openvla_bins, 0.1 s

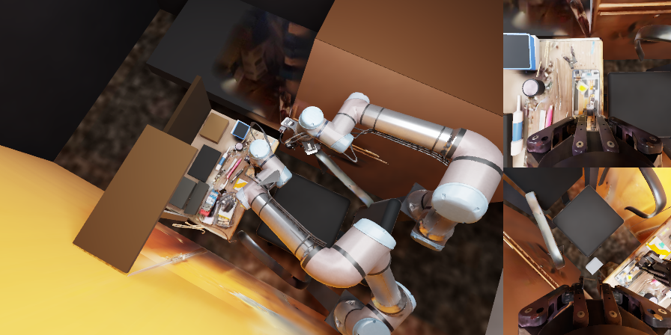R 204 -97 1205, 0 23 97, -95 31 -7, 30. L 29 2 1294, 0 23 97, 89 45 -11, 15. Camera 1291, 0 -24 -97

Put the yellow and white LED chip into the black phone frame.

128 128 128 128 128 128 89 128 128 128 128 128 128 1
